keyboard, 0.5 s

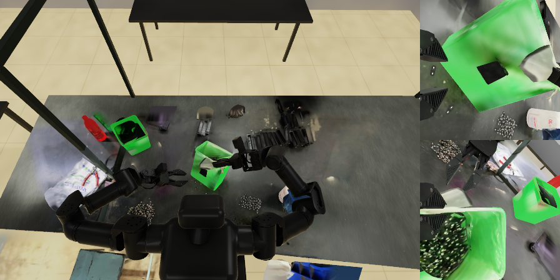R 37 1102 478, -77 62 15, 52 47 71, 6. L -135 1208 433, 78 60 20, 24 2 -97, 39. Camera 1338, 1 87 49, 100 -1 0

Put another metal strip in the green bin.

R> d1 w3 k1 x6 L> d26 f78 w19 i3 e2 l11
